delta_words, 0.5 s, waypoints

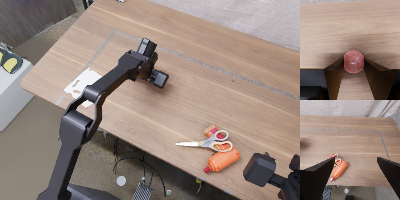R 312 488 75, 33 66 68, 91 -2 -42, 86. L -3 746 490, 24 88 42, 87 0 -50, 33. Camera 771, 0 90 44, 100 0 0

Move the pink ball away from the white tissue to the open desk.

R up 1 tipaway 0 L down 3 near 1 tipaway 0 open 28
